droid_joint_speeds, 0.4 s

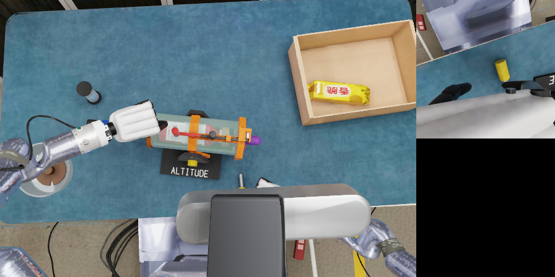R joints 1 -78 31 -99 8 -35 -171, 226 -148 67, -2 19 -98, 27 95 18, 43, tips -32 74 149, -33 130 147, -39 82 103, -49 85 83, -67 89 78. L joints -68 -58 14 -80 112 66 -4, 418 146 223, 3 -17 -98, 13 -98 17, 23, tips 38 81 141, 43 120 138, 48 81 97, 58 84 76, 74 85 68. Camera 220 1 1124, 17 0 -99, -3 -100 0

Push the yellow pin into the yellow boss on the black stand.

[-0.18, -0.12, -0.03, -0.18, -0.73, 0.20, -0.50, 0.59, 0.000, 0.000, 0.000, 0.000, 0.000, 0.000, 0.000, 0.000, 0.000, 0.000, 0.000, 0.000, 0.000, 0.000, 0.000, 0.00, 0.00, 0.00, 0.00, 0.00, 0.00, 0.00, 0.91, 0.000, 0.000, 0.000, 0.000, 0.000, 0.000, 0.000, 0.000, 0.000, 0.000, 0.000, 0.000, 0.000, 0.000, 0.000]
